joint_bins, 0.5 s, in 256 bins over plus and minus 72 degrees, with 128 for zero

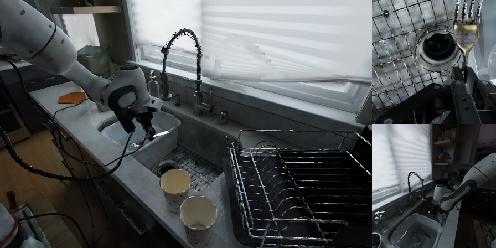R joints 2 9 1 -132 2 151 19, 567 29 12, 16 3 -99, 31 95 7, 9. Camera 126 -572 537, 64 55 -53, 64 -77 -3

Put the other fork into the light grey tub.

134 135 131 138 126 122 138 1
